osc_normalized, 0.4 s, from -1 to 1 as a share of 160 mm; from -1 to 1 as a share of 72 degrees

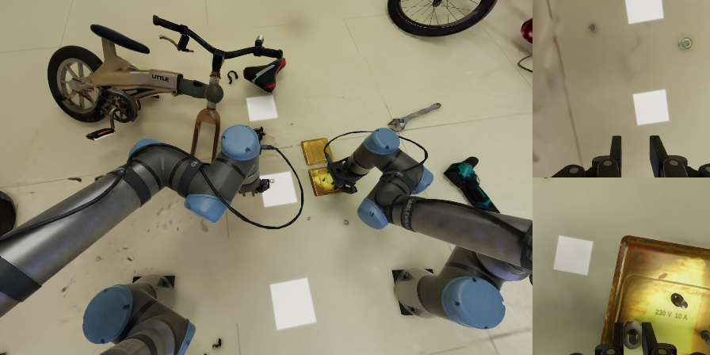R 381 -218 31, -5 12 -99, 94 33 0, 18. L 319 118 150, 0 0 -100, 0 -100 0, 26. Camera 108 74 817, 37 -2 -93, -2 -100 1

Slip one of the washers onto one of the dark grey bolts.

[0.001, 0.009, -0.013, -0.062, -0.020, 0.000, 0.81, 0.000, 0.000, 0.000, 0.000, 0.000, 0.000, 0.41]
